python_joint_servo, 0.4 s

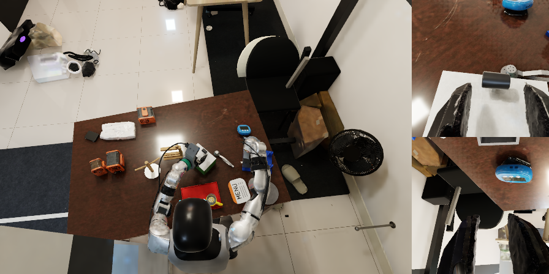R joints -95 -48 59 59 -73 -60 38, 430 -259 173, 52 -25 -82, 35 93 -6, 24. L joints -50 16 -15 7 -15 49 -22, 402 -10 112, 65 -63 -43, -70 -71 -1, 49. Camera -32 -31 1135, 46 0 -89, -3 -100 -1
right.servo_j([-1.665, -0.837, 1.024, 1.035, -1.277, -1.050, 0.666])
right.gripper.move(0.024)
left.servo_j([-0.876, 0.278, -0.265, 0.123, -0.267, 0.852, -0.385])
left.gripper.move(0.049)

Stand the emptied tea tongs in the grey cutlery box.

right.servo_j([-1.666, -0.826, 1.096, 1.017, -1.366, -1.090, 0.510])
right.gripper.move(0.023)
left.servo_j([-0.875, 0.279, -0.264, 0.123, -0.269, 0.853, -0.385])
left.gripper.move(0.050)
